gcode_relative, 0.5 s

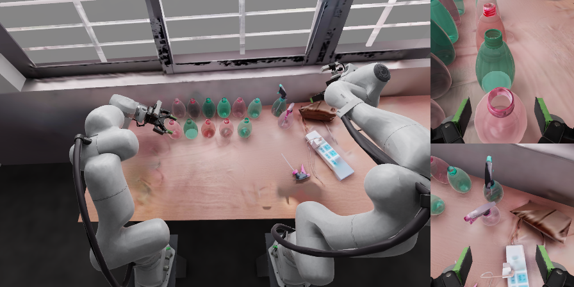R 634 -474 318, 44 20 -87, 41 -91 0, 88. L 635 244 92, -14 -86 -50, -99 14 4, 87. Camera -107 8 1219, 49 1 -87, -1 -100 -2

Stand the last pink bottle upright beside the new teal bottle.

T1 G91 G1 X0.0 Y0.0 Z0.0 A0.0 B0.0 C0.0 S87.5
T2 G91 G1 X6.4 Y38.6 Z60.6 A0.0 B0.0 C0.0 S87.1
